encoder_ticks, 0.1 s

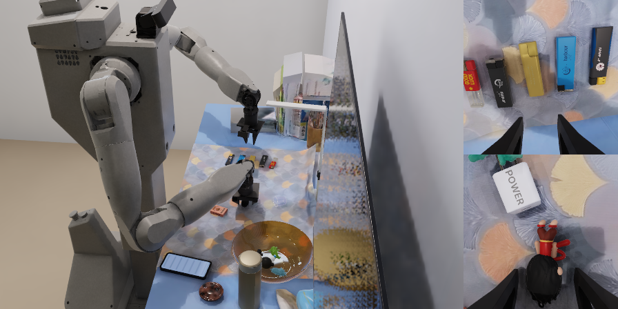R joints -17 -29 51 104 32 -48 69, 410 9 19, 1 34 -94, 100 -2 0, 50. L joints 26 71 -54 -116 -21 28 73, 408 313 101, 0 0 -100, -97 26 0, 30. Camera 497 -1544 1304, -7 82 -56, 100 9 0
1859,1716,2629,3230,2407,1504,2835,50,2338,2853,1434,724,1810,2363,2878,30

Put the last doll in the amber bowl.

1887,1737,2600,3221,2446,1521,2851,48,2337,2857,1435,724,1812,2365,2875,32
